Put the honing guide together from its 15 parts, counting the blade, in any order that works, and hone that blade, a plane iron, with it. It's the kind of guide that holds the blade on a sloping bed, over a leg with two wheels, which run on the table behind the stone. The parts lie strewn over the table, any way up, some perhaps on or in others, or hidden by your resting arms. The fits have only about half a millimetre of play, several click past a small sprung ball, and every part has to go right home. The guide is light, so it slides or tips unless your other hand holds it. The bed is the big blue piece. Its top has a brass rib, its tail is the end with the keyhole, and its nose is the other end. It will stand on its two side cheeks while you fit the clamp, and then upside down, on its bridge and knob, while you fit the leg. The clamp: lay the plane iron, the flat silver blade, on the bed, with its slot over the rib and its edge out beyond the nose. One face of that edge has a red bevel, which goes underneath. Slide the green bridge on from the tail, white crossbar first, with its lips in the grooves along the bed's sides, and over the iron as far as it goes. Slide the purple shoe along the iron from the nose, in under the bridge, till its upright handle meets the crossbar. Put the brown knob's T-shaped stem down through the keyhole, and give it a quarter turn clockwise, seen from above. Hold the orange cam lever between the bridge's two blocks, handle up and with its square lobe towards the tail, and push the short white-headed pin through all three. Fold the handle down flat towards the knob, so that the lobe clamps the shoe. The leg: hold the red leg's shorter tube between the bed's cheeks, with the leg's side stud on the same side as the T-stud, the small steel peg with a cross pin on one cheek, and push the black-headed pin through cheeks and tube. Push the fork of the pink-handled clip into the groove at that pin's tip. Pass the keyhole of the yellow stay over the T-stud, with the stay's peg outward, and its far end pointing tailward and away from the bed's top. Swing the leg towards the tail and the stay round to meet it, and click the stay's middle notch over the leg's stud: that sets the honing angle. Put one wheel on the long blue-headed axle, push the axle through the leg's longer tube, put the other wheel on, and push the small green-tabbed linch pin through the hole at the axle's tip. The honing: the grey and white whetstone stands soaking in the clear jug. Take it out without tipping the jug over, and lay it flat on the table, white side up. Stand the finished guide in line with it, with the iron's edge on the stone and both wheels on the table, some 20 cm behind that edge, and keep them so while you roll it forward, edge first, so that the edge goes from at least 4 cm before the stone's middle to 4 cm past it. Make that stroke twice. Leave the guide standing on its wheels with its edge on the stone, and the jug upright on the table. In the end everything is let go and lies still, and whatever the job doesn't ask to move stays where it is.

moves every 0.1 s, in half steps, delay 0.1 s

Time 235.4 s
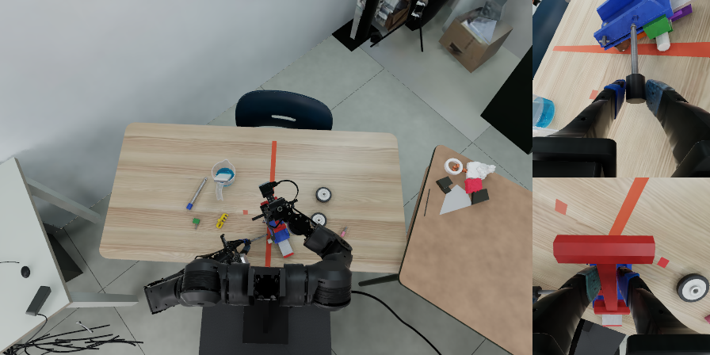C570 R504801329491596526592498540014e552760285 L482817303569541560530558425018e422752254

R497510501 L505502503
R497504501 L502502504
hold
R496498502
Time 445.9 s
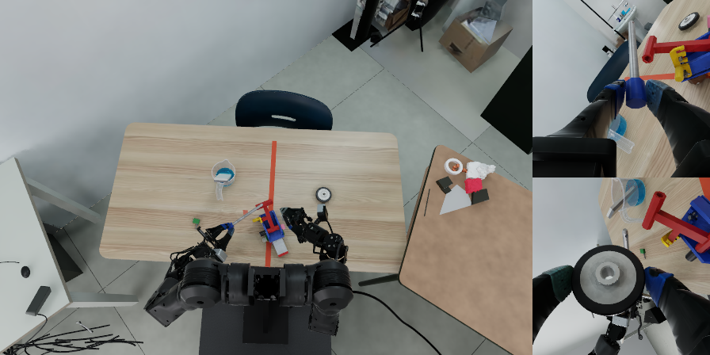C570 R513772317431544557529589466064e539763236 L469793313574498567544577454018e426752245

L508486498518520517490e490494510
L504490500513512510490e493496508
L502494501507506504490e498498503
L501496503
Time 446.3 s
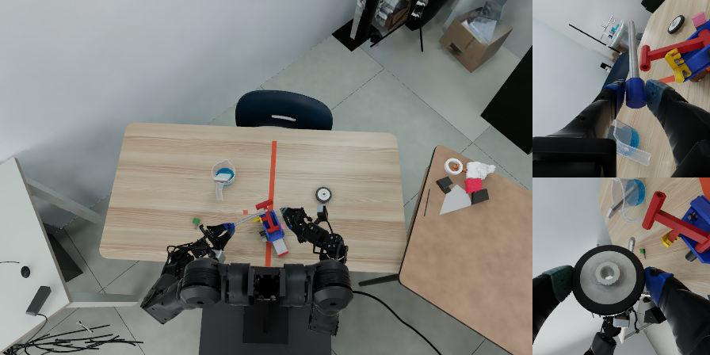C570 R513772317431544557529589466064e539763236 L470791312581500558530586458018e424751247

hold
hold
hold
hold
L507502504
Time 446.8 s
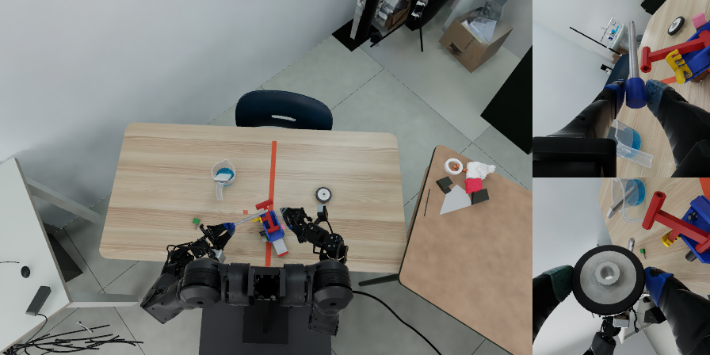C570 R513772317431544557529589466064e539763236 L470791312582500557529586459018e424751247

L515506506
L517508507
L518508506
L515508506
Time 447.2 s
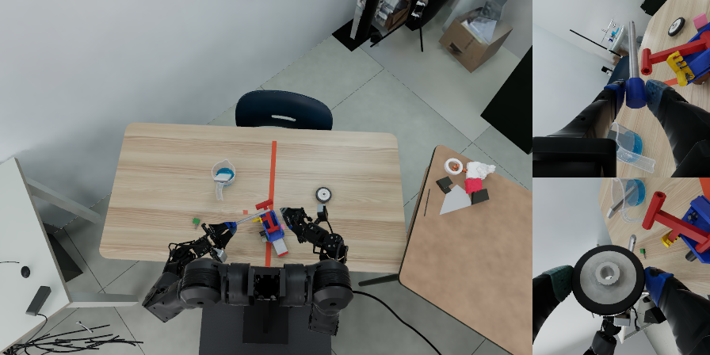C570 R513772317431544557529589466064e539763236 L472791313582499557529587460018e425752248

L515508506
L515508506
L512506503
L506504501
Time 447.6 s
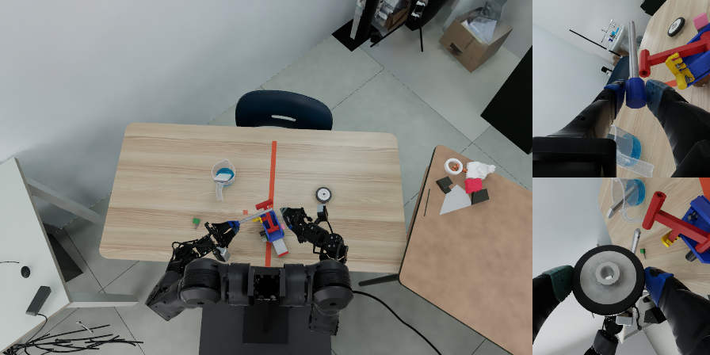C570 R513772317431544557529589466064e539763236 L474792315582499557529587460018e426754249

L503504499
L503502499
L504502500
L503502499
hold
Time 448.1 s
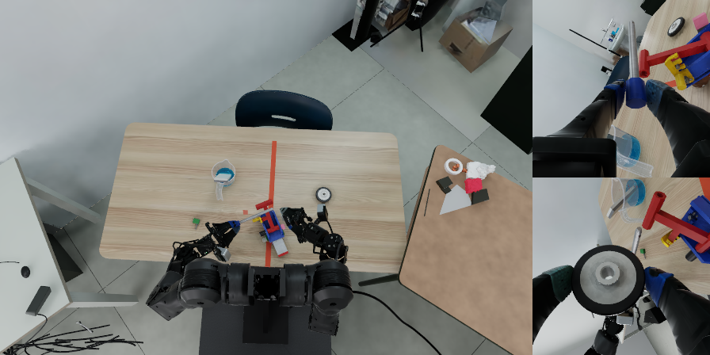C570 R513772317431544557529589466064e539763237 L474793315582499557529587460018e427754249

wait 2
R492522518
R485544538
R481552542
R486534529501500503490
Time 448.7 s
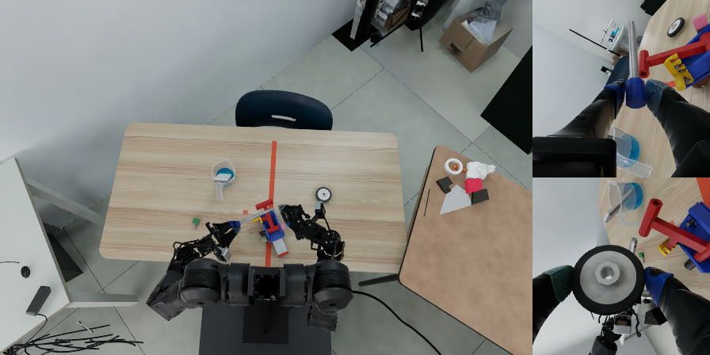C570 R511777321431544557528589465064e538764239 L474793315582499557529587459018e427754249

R489526524
R490528522e509504517
R490526522e512504516
R492524514
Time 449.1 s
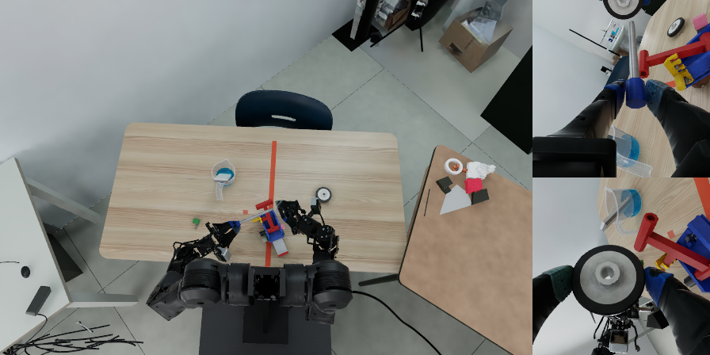C570 R509783326430543558526590465064e538766243 L474793315582499557529587459018e427754249

R495518513
R494514510
R496512511
R497512510
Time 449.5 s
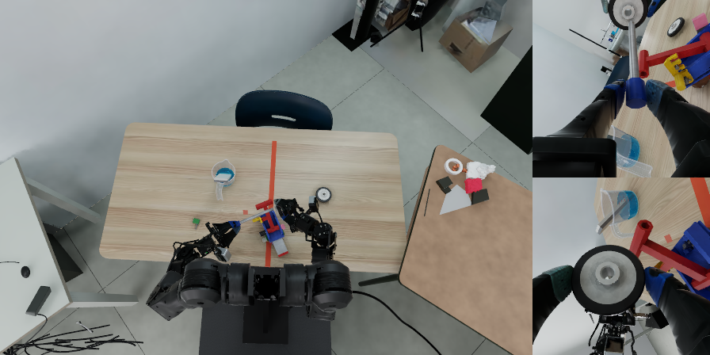C570 R508787329430543557527590465064e538766246 L474793315582499557529587459018e427754249

R497512510500500500490
R495510509
R494506506e508500502
R496502502e510500499
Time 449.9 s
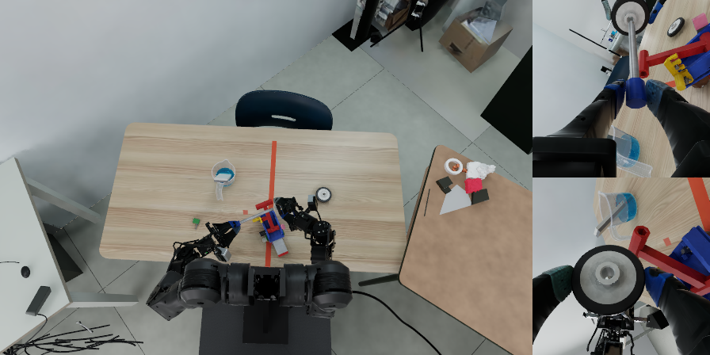C570 R507789330430543557526590464064e538767247 L474793315582499557529587459018e427754249

hold
hold
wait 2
R506504497
R510506494498502499490
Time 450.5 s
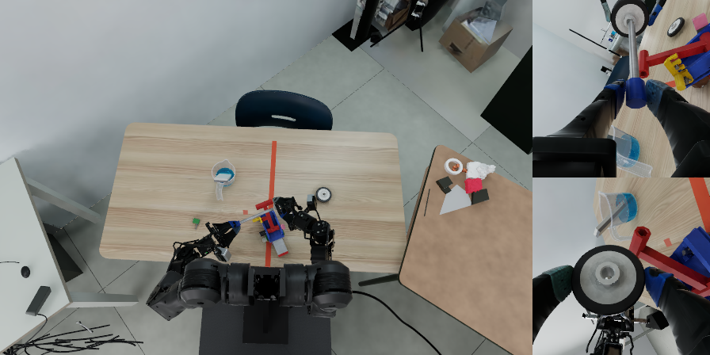C570 R507789331430543557527590465064e539767248 L474793315582499557529587459018e427754249

R509506496
R506506497
R503504499
hold
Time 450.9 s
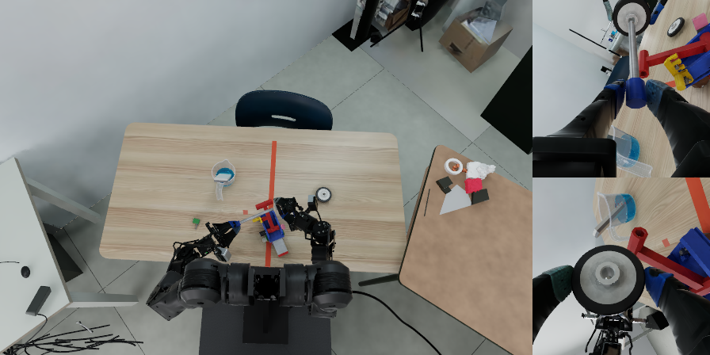C570 R508790330430543557527590464064e539767247 L474793315582499557529587459018e427754249

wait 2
R497500498
R490498497
R490498497
R486498496502500501490
R487500495
R483500493
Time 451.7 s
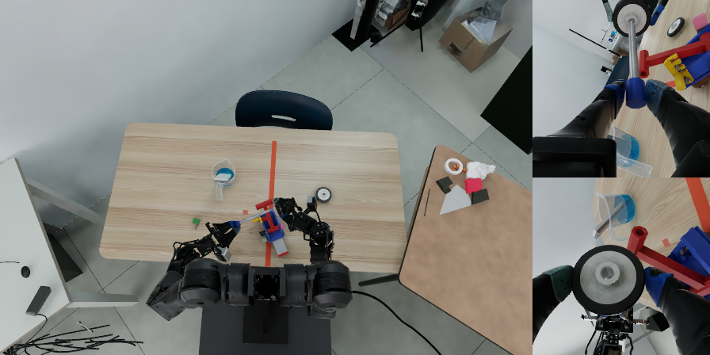C570 R507790330431544558526589464064e539767247 L474793315582499557529587459018e427754249

R484498495
R484498495
R485500494e507498495
R485500494e510498494
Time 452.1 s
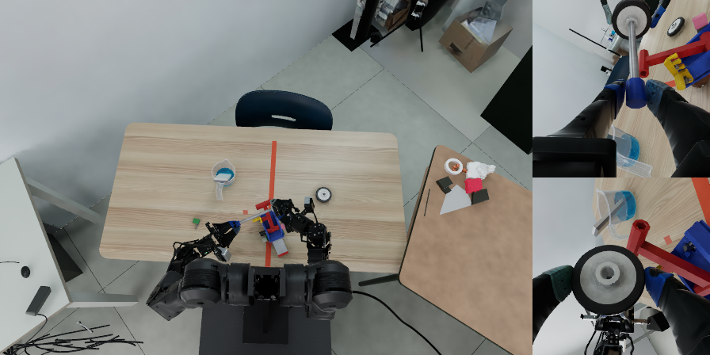C570 R504790329431543558526590464064e538766246 L474793315582499557529587459018e427754249

R486502492
R491500495
R495500497
R497498498
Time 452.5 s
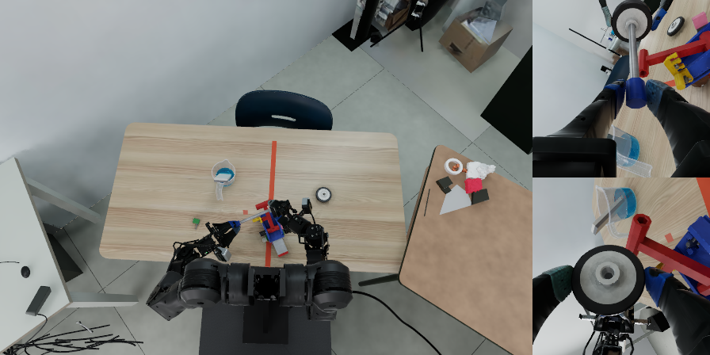C570 R502790328431544558526590464064e538766245 L474793315582499557529587459018e427754249

R497498498
R497498498
R497498498
hold
L523496509
L545492514
L555490520
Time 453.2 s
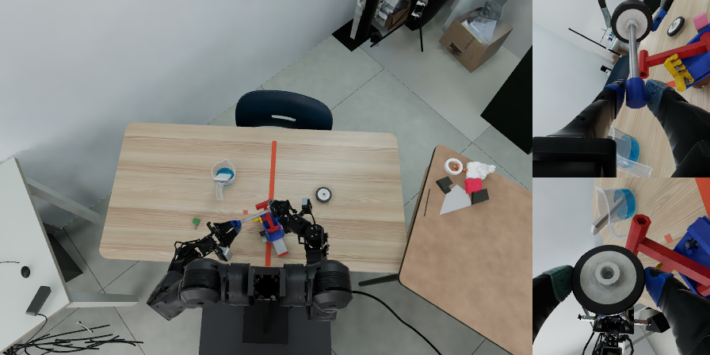C570 R503790328432544559527589464064e538766245 L476793316582500558529587459018e427755249

L556488519
L556488519
L556488519
L536492514
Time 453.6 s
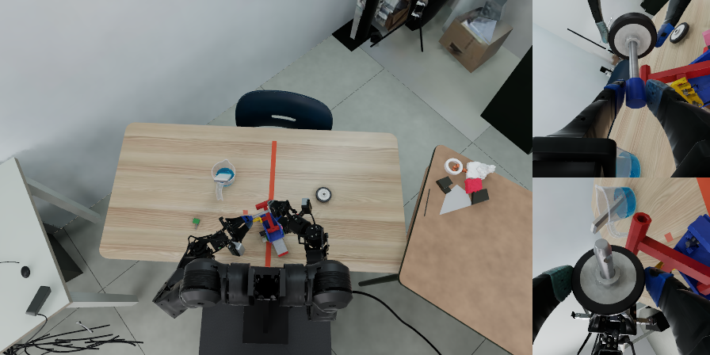C570 R502790328431544558527589464064e538766245 L487792319582500558529587459018e430758251

L531492511
L532494512
L535492511
L524494507
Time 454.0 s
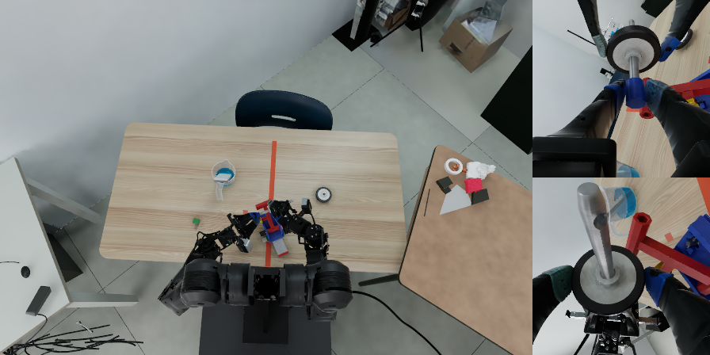C570 R502790328431544558527589464064e538766245 L493791322582500558529587459018e433760252

L518494506
L518496506
L519494507
L518494506
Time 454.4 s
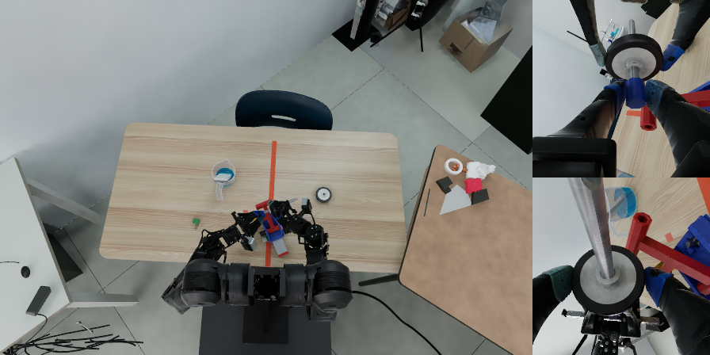C570 R502790328431544558527590464064e538766245 L496790323582500558529587459018e435761253

L518494506
L518496506
L516496505
L511496502
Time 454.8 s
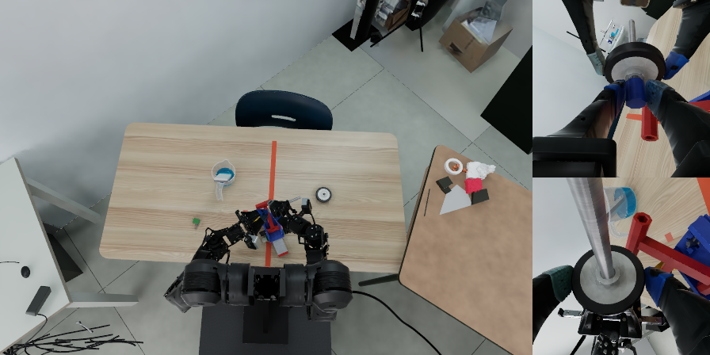C570 R502790328431544558527590464064e538766245 L499790324582500558529587459018e436762254

L504498500
hold
hold
R500500500500500500520
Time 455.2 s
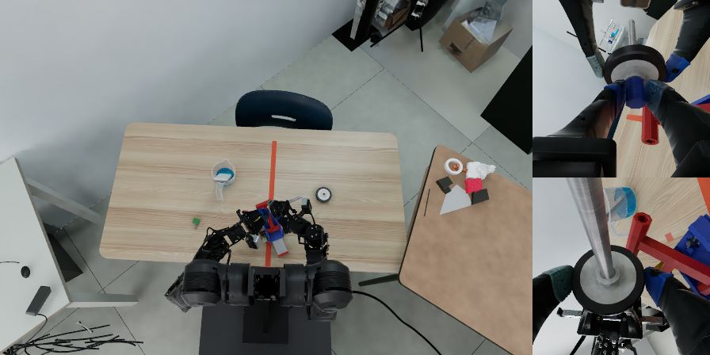C570 R502790328431544558527590464064e538766245 L500789325582500558529587459018e437762254

R500500500500500500520
R500500500500500500516
hold
hold
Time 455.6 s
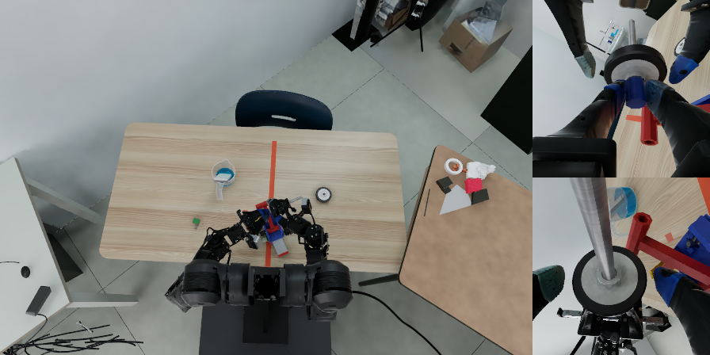C570 R502790328431544558527590464082e539766244 L500790324582500557529586459018e437762254

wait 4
R513494489
R524488482
R529490478
R520496486
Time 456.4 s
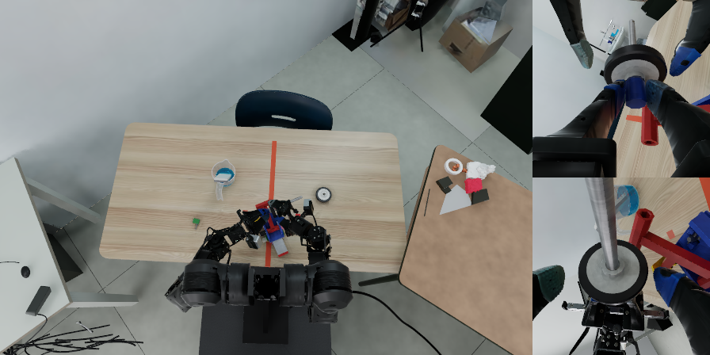C570 R504788326431542558526590465082e539766243 L500789325582500557529587459018e437762254

R514496487
R514494487
R517496487
R516496488
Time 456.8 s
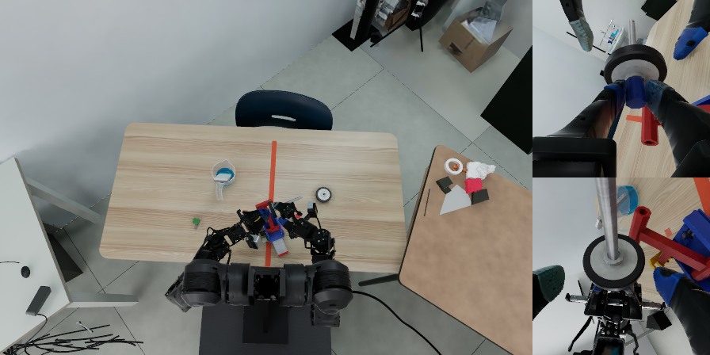C570 R507786324431542558526590466082e541765240 L500789325582500557529587459018e437762254

R515496490
R513496489e493498492
R513498489e491498492
R510498494
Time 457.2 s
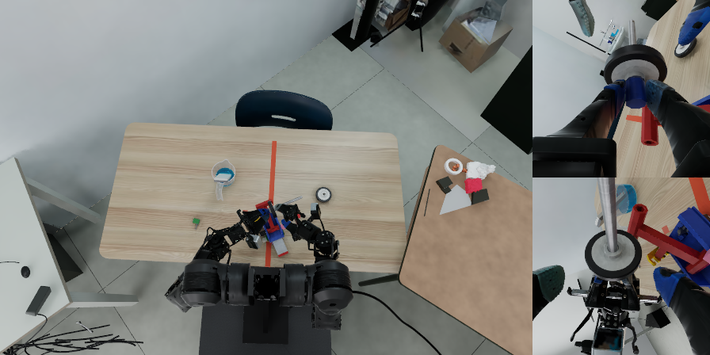C570 R509785322430543558526590465082e541764239 L500789325582500557529587459018e437762254

R505500499
hold
hold
hold
R497506501504492486460 L481504496502500501490
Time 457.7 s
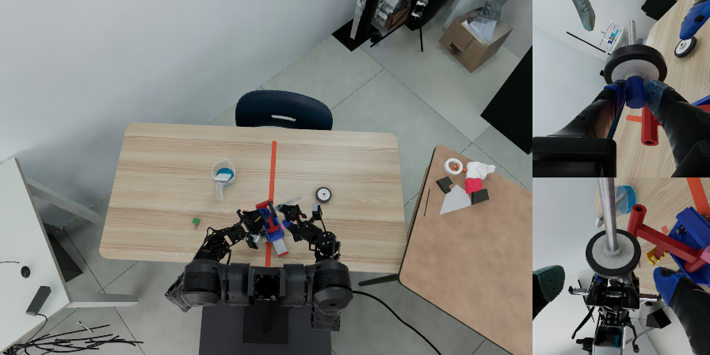C570 R510785322431543558526590465082e541764238 L500789325582500557529587459018e437762254

R492512502509486473460 L465508493505500503490
R486510504512482470468 L450514490506498506490
R487508506512480470488 L444522489502498508490
R487508506512480470500 L446520485502498508490
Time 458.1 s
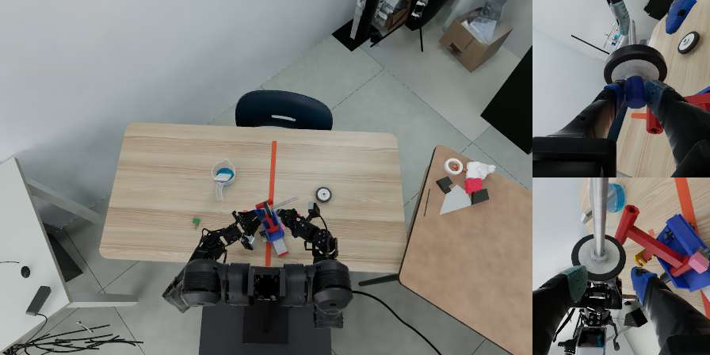C570 R509788322434552554544585472038e543764240 L495789324582498557528588463018e435761254

R489506507512482470500 L447518488503498506490
R488508505512482470500 L447518488503498506490
R488508505513482469500 L446520490503498506490
R488510505512480470500e529500526 L444518489505498507490
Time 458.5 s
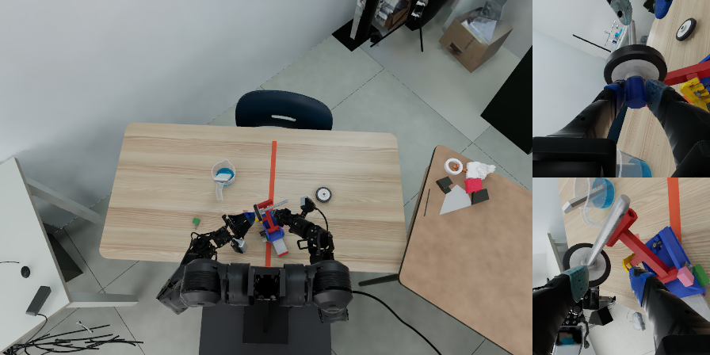C570 R507790323439561551564575486037e547765244 L486792322582498557526590466018e432759253

R488510505512480470500e527500529 L444518489505498507490
R493512505512482468500 L447518488503498506490
R491510504511482469500 L447516488503496506490
R488510505511482469500 L446516490505498507490
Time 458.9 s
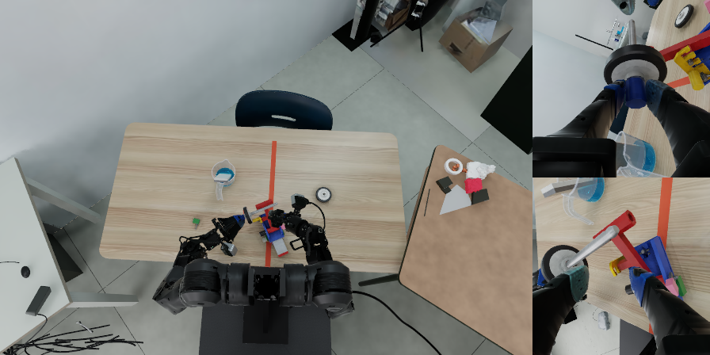C570 R505792323447569549580560501037e551765249 L477794320581498558523593470018e430757253

R488510505511482469500 L446516490505498507490
R489512503511482469500 L445516491503498506490e504502498
R491512504511482469500 L446512494506496506490e505504499
R489514503511482469500 L448514493504494505490
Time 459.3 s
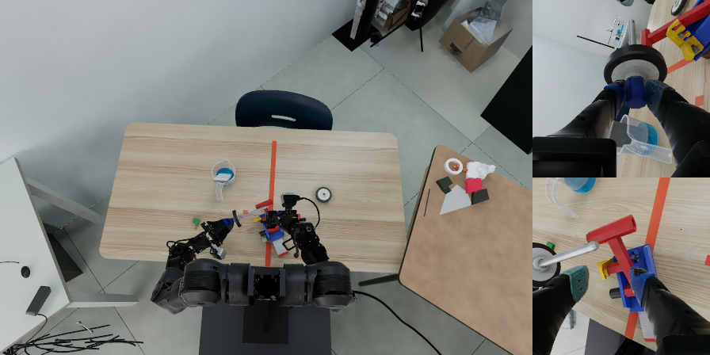C570 R503794324457576549590541516037e553766254 L467797318581499558519595474018e429757253

R490512506511482469500 L456514488504498505490
R493508500506488482500 L469506498
R496506502505490484500e487504506 L472506500
R498508503507490481500e484504507 L470506499503498502490
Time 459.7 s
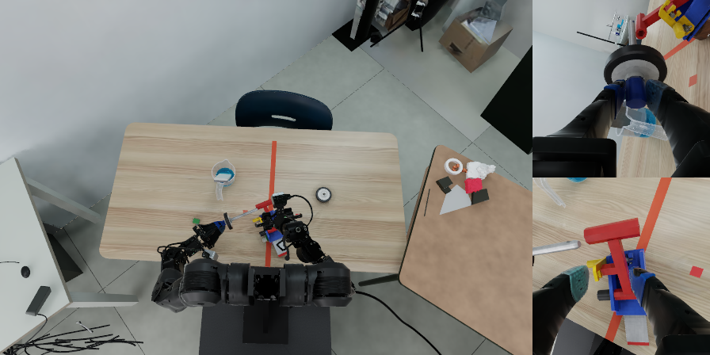C570 R502796325466580550593523527037e553766259 L460799316581500559518595476018e429757253

R487506502505490484500 L466508499504496505490
R491504499504492489500 L477504500
R495504501503494490500 L489508503
R496506502504494489500 L497512505
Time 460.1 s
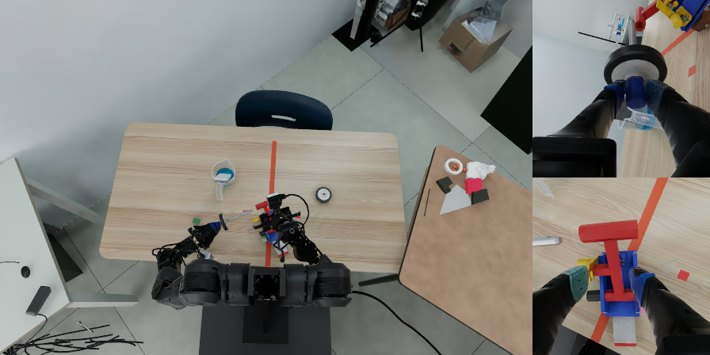C570 R501797325472581551594512533037e551766260 L456801316580500560516596478018e429758255

R495506501504492489500 L501514505
R495504501503492490500 L504514505
R496504502504494489500 L502514504
R496502502503494490500e488502500 L502512504502500501490
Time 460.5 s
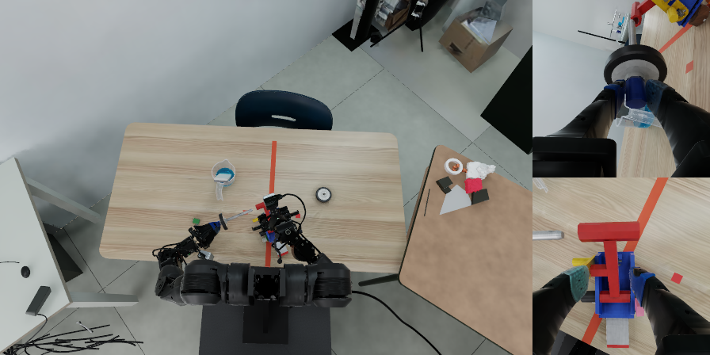C570 R501798326476582552593504537037e551766262 L456803316580500560516596479018e431759258

R494502499e489502498 L501506503
R496502500
R501504498
hold
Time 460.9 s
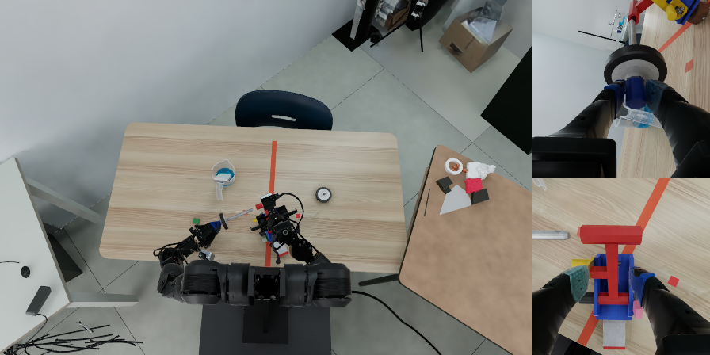C570 R500798326477582553592501539037e550767262 L456804317580500561516597479018e432760260

hold
hold
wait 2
R499506502
R499510506
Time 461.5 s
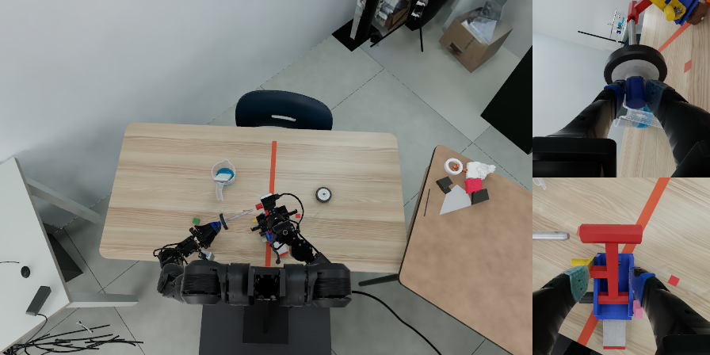C570 R500798326477582552592501539037e550767262 L456804317580500560516597479018e432760260

R497512510
R494510510
R494510510
R496508511
